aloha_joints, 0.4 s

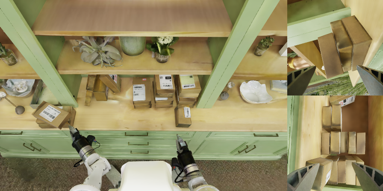R joints 27 60 -90 -132 -73 6 -15, 335 -185 117, 96 25 -15, 14 4 99, 57. L joints 120 -66 -83 -115 89 58 -13, 392 433 102, 74 67 -7, -23 15 -96, 69. Camera -3 3 1085, 54 0 -84, -1 -100 -1
[2.088, -1.160, -1.441, -2.002, 1.562, 1.014, -0.235, 0.80, 0.466, 1.048, -1.567, -2.300, -1.269, 0.104, -0.259, 0.66]

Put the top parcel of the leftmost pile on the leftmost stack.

[2.008, -1.370, -1.551, -1.920, 1.489, 0.939, -0.058, 0.81, 0.466, 1.048, -1.567, -2.300, -1.269, 0.104, -0.260, 0.66]
